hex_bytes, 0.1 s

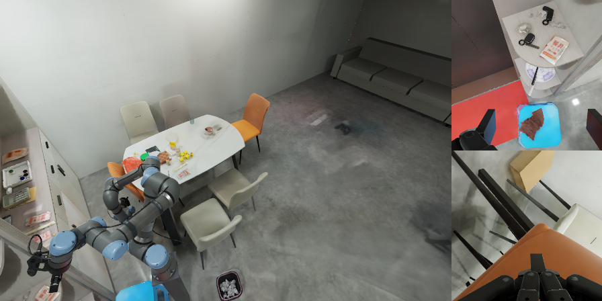R -1076 2006 1296, -12 36 92, -58 -78 23, 0. L -730 1044 273, -47 87 -15, -27 2 96, 88. Camera 1470, 0 70 71, 100 0 0

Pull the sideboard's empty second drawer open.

82A8D06F37BA8B5846D40800800800800800800000
